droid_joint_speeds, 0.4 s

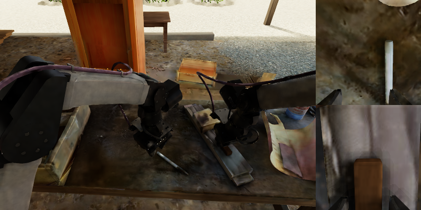R joints 15 102 61 -34 -1 -1, 349 -213 47, 24 8 -97, 29 -96 0, 31. L joints -43 120 93 -58 0 -87, 302 21 69, 6 -7 -100, 68 -73 9, 36. Camera -83 13 558, 78 0 -62, 0 -100 0

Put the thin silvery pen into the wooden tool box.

[0.00, 0.00, 0.00, 0.00, 0.00, 0.00, 0.65, -0.18, 0.26, 0.42, -0.17, 0.00, -0.25, 0.60]
